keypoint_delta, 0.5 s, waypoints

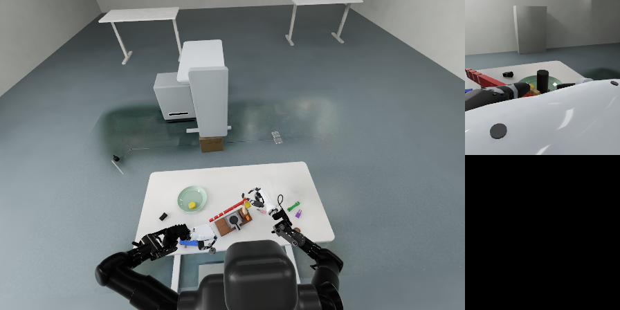R 67 1005 553, -96 1 29, 29 -1 96, 28, tips -26 117 186, -32 169 206, -38 125 157, -59 130 148, -79 136 140. L -138 1085 310, 23 89 -40, 78 8 62, 13, tips 10 121 196, 12 169 202, 23 127 151, 45 133 146, 66 138 140. Camera 1238, -2 76 65, 100 2 0

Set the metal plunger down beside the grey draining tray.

R500500500499500496501500504t500501500i500499500l500500500 L566564513440521539459523558t500500500i500500500
